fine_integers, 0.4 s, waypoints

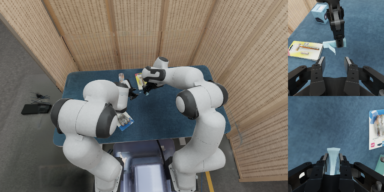R 540 -15 129, -16 30 -94, -50 80 34, 21. L 505 74 176, 39 -59 -71, -90 -41 -16, 40. Camera -109 41 1140, 51 -3 -86, -1 -100 3
53976,-1511,12877,8320,-29060,-5229,2066,50459,7403,17608,21923,-15144,10292,3978

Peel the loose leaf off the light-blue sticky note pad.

54134,-1470,12506,8614,-28990,-5209,0,50403,7428,17700,21914,-15170,10288,3981
